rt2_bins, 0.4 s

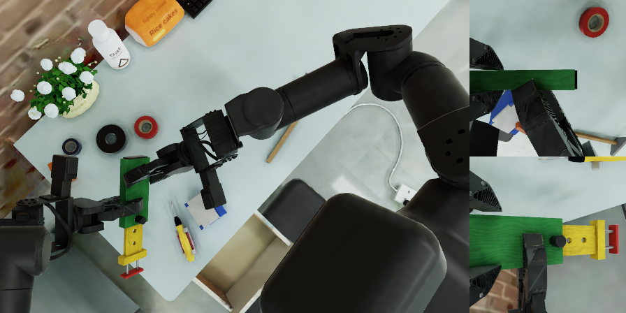R 418 115 169, 36 74 -57, 24 51 82, 70. L 392 155 150, -23 -52 -82, -76 -43 49, 27. Camera 199 22 998, 11 -12 -99, -73 -69 0

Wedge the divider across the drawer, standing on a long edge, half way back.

0 128 128 129 128 128 128 172 128 128 128 128 128 128 255
